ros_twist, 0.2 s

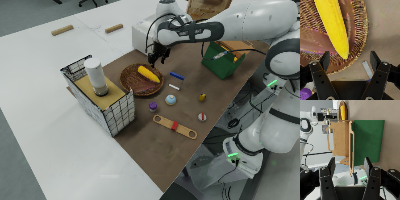R 368 -276 240, 22 91 -34, -8 -33 -94, 56. L 643 403 128, 0 1 -100, -22 -98 -1, 72. Camera 241 956 716, 35 -45 -82, -73 -68 6

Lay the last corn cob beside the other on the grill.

right_twist: {linear: {x: 0.000, y: 0.000, z: 0.000}, angular: {x: 0.00, y: 0.00, z: 0.00}}
right_gripper: {position: 0.056}
left_twist: {linear: {x: 0.034, y: 0.055, z: -0.035}, angular: {x: 0.01, y: 0.02, z: 0.42}}
left_gripper: {position: 0.072}
